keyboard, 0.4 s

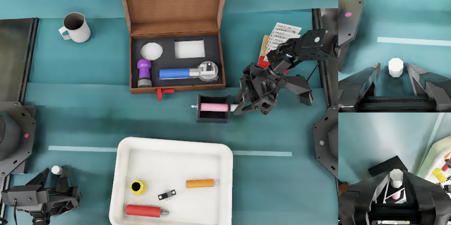R 165 744 244, -51 75 -42, -3 -50 -87, 17. L -312 773 82, -5 49 87, 100 1 5, 39. Camera 792, -2 95 30, 100 2 0

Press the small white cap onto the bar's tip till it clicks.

R> x17 L> s2 e1 x1
